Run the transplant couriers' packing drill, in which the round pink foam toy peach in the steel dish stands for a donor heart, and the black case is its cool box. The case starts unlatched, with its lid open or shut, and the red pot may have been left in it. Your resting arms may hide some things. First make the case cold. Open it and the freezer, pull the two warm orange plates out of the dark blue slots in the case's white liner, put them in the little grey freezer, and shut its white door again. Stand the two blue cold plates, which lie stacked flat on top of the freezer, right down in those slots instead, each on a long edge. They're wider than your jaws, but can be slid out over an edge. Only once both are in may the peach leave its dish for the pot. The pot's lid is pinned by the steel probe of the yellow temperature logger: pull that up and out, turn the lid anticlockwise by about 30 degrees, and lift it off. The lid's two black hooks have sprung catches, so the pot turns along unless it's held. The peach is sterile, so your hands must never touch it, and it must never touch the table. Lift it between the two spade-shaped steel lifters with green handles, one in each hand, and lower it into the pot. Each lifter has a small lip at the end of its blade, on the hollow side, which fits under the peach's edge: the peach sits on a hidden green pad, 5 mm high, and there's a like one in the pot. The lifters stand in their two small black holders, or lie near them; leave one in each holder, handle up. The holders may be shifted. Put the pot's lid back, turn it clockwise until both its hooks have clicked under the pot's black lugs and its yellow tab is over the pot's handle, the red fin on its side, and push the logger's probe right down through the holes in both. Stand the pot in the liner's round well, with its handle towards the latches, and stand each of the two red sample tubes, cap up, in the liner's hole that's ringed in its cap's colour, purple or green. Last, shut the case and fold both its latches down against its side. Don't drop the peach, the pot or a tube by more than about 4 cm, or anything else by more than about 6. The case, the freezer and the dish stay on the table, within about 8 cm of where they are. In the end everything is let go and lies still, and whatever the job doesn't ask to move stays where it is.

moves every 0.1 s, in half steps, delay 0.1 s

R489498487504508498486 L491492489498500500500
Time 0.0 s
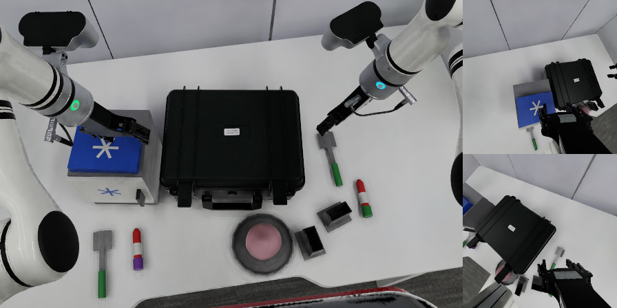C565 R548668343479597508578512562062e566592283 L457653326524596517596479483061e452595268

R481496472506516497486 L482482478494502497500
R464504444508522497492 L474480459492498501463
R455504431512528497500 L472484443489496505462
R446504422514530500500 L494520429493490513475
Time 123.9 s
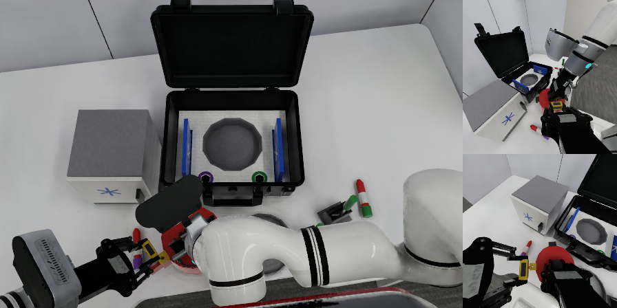C565 R481684294476591533582500558028e553602272 L468668282562561549560503420029e402593196

L504512502501498494490
L498504502
L496502502
L496502500
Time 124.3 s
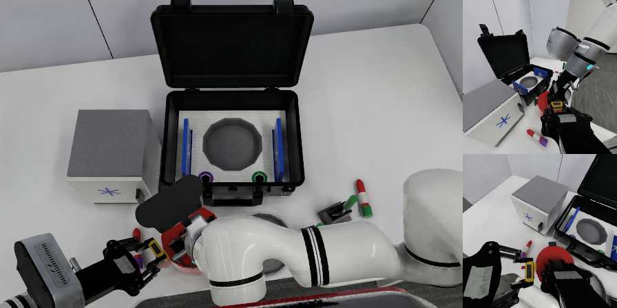C565 R481684294476591533582500558028e553602272 L469670282565557551562500421029e407597195

L496502500
L496502502
L496502502
L496502500
hold
hold
L496502502
L496502502
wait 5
L500508500
L502516500498502500490
L502516500
L502514502
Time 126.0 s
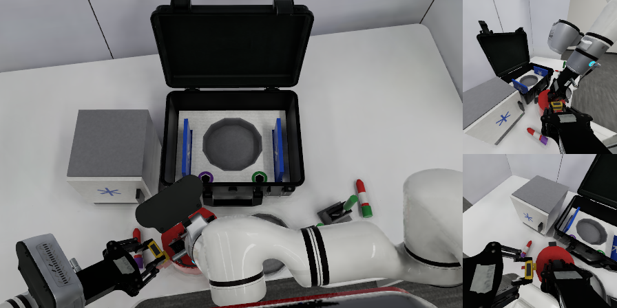C565 R481684294476591533582500558028e553602272 L469672283565558550561500421029e407598195

L502516500
L502516500
L502516500
L502518500
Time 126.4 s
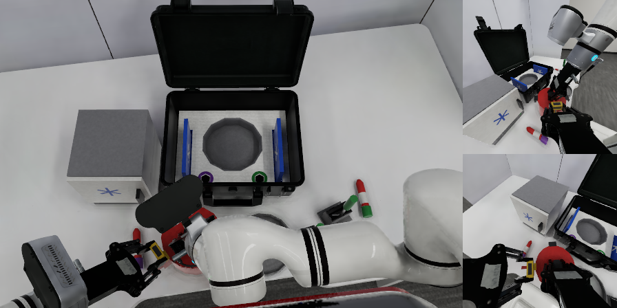C565 R481684294476591533582500558028e553602272 L469675282565558550561500421029e409600196

L502516500
L502516500
L502516500
L502516500
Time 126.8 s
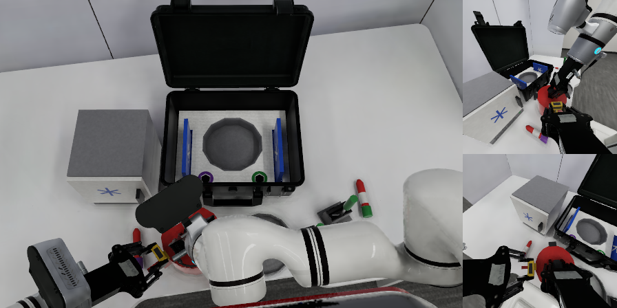C565 R481684294476591533582500558028e553602272 L469679282565558550561500421029e411602197

L502516502
L502516502
L502514502
L500516500
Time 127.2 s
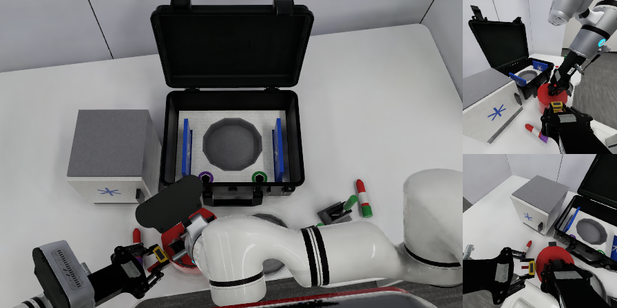C565 R481684294476591533582500558028e553602272 L469683283565558550561500421029e413604198

L500518500
L502510500
hold
hold
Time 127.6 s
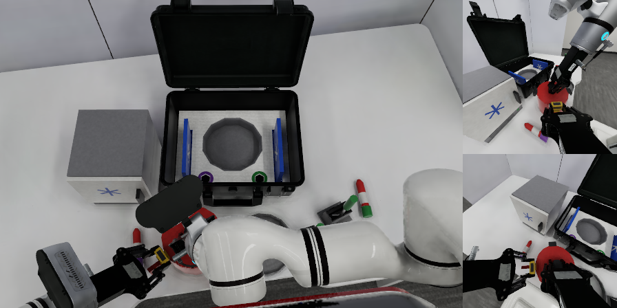C565 R481684294476591533582500558028e553602272 L469685283565557550561500421029e414606198

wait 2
L500502500500502500521
L500502500500500500522
L500500500500500500518
hold
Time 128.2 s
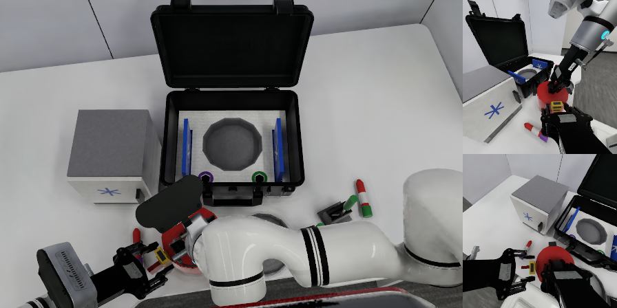C565 R481684294476591533582500558028e553602272 L469685283565558549561500421047e414606199

hold
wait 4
R500500500500500500519
R500500500500500500519
R500500500500500500516
